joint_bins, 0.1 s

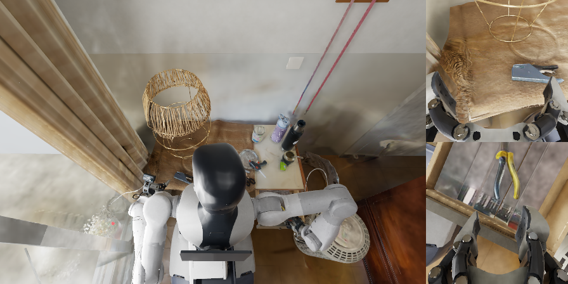R joints -103 24 -12 -113 -28 11 -58, 32 -451 17, 57 29 -77, 44 -90 0, 53. L joints 155 -84 -122 -131 68 -36 2, 247 343 150, 92 -26 -29, -27 -96 0, 126. Camera -196 -3 1348, 50 1 -86, 1 -100 -1

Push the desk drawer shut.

127 122 118 131 132 133 119 71 128 128 128 128 128 128 128 255
